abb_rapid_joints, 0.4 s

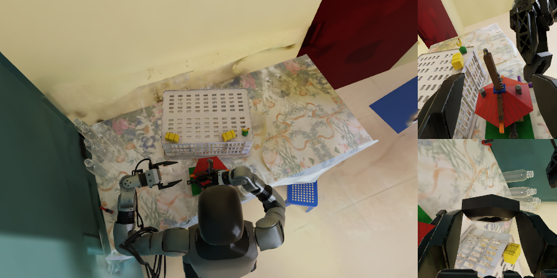R joints -48 -26 23 -32 -17 -5 77, 203 60 258, 3 84 -54, 36 49 79, 46. L joints -10 68 20 -13 -54 5 -75, 236 143 308, 23 -96 -16, -94 -17 -29, 60. Camera -43 47 1163, 43 -3 -90, -6 -100 0
T_ROB_R: MoveAbsJ [-48.0,-26.3,23.3,-31.8,-17.4,-4.8,76.8], vmax, fine, tool0;
T_ROB_R: g_MoveTo 45.8;
T_ROB_L: MoveAbsJ [-10.3,67.7,20.0,-12.6,-53.8,5.4,-74.8], vmax, fine, tool0;
T_ROB_L: g_MoveTo 60.2;

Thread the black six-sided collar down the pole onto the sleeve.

T_ROB_R: MoveAbsJ [-60.2,-34.5,24.2,-30.2,-16.6,-12.8,77.9], vmax, fine, tool0;
T_ROB_R: g_MoveTo 0.0;
T_ROB_L: g_MoveTo 60.5;
